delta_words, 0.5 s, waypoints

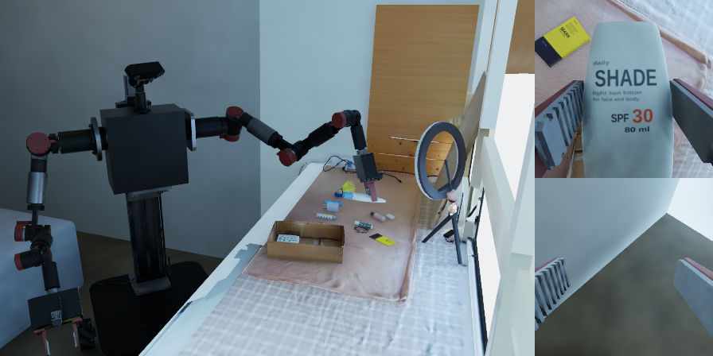R -598 934 1120, 33 68 -66, -90 3 -43, 70. L 373 640 1553, 23 93 -29, 1 -31 -95, 53. Base. Head 28 46. Camera 843, 0 34 94, 100 0 0

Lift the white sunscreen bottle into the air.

R left 1 tipaway 0 L left 210 down 11 near 206 tipnear 23 cw 22 tipleft 20 close 40 B500500500 E500500
